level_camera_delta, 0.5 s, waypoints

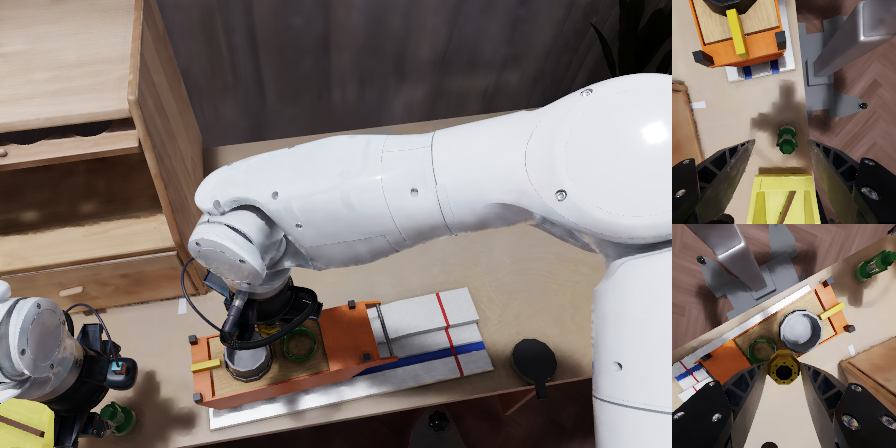R -90 642 264, 0 100 -1, -95 0 31, 38. L -310 706 171, 6 100 2, 3 1 -100, 62. Camera 817, 0 84 55, 100 0 0

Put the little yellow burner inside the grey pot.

R473496479499487500462 L491504496499501503499
